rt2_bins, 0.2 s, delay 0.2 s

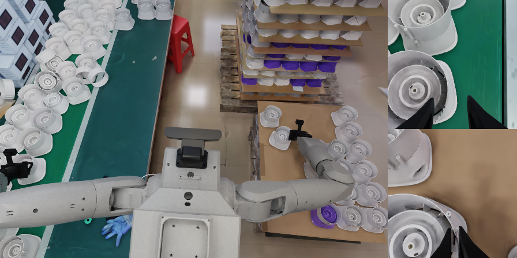R 591 -652 104, 63 -2 -77, -4 -100 -1, 8. L 166 795 426, 64 7 -76, 12 -99 0, 35. Camera -187 -15 1496, 49 2 -87, 5 -100 1

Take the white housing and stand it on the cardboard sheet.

0 127 128 127 128 128 127 153 132 128 117 127 128 127 154
